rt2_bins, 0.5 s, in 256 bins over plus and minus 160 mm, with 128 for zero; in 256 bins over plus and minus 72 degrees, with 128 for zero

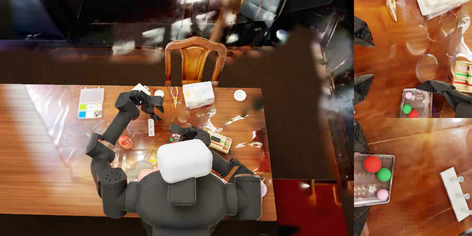R 340 29 13, 10 41 -91, 96 -29 -2, 81. L 478 121 87, -12 -49 -87, -97 22 0, 44. Camera -5 8 1345, 35 1 -94, 2 -100 -1

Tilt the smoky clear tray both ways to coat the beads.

0 128 128 129 128 128 129 145 128 128 128 128 128 128 132
